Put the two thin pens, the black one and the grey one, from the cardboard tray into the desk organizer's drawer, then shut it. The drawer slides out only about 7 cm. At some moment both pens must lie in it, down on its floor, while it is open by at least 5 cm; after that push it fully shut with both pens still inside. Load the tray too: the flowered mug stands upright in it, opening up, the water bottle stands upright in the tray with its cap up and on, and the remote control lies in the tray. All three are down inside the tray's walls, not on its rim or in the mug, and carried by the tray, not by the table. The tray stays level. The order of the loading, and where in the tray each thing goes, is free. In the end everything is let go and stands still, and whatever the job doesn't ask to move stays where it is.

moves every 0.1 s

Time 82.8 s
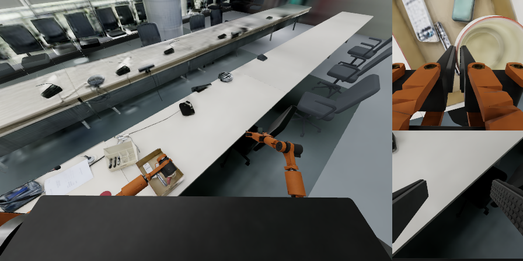C552 R602690392499565576600503498073e607649253 L445733332481597515593513534005e414650259 E500552

L500525500
L500522499
L500515500e496498506
L500509500e495498506
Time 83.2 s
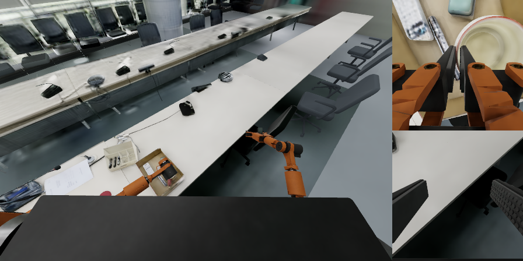C552 R602690392499565576600503498073e607649253 L445741332481597515593513535005e414650259 E500552

L500507501
L499506500
L500504500500500500522
L500502500500500500522
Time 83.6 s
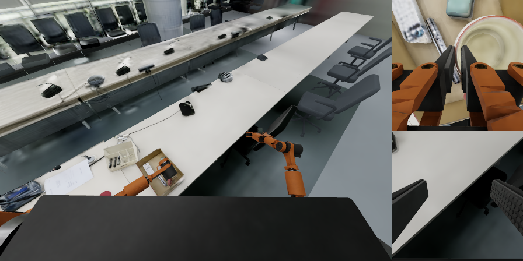C552 R602690392499565576600503498073e607649253 L445743333481597516593512534015e414650260 E500552

L500500500500500500518
hold
hold
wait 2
L500490500
